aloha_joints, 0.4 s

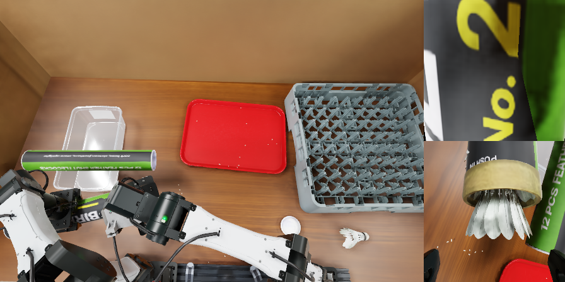R joints 71 121 123 -61 9 -46, 188 237 229, 29 43 -86, 84 31 44, 83. L joints 54 90 69 -72 2 -48, 162 449 134, 0 -7 -100, 98 19 -1, 68. Camera 75 54 891, 41 0 -91, 3 -100 1
[0.939, 1.569, 1.204, -1.264, 0.036, -0.833, 0.73, 1.244, 2.116, 2.152, -1.073, 0.152, -0.804, 0.90]

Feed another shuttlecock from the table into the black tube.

[0.939, 1.569, 1.204, -1.264, 0.036, -0.833, 0.30, 1.232, 2.085, 2.122, -1.059, 0.137, -0.813, 0.90]
